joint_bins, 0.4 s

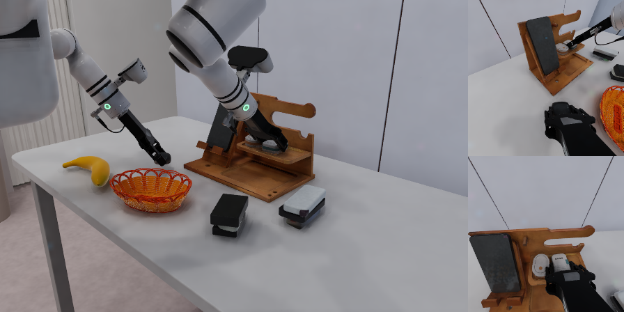R joints 45 112 -131 -68 -1 56 73, 521 -118 87, 70 -1 -71, -2 -100 0, 49. L joints -13 -105 123 92 152 49 -183, 369 107 42, 46 -34 -82, -60 -80 0, 52. Camera -152 -612 371, 69 63 -35, 67 -74 0

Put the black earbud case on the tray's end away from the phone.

128 128 128 128 128 128 128 199 130 126 131 127 124 124 139 154
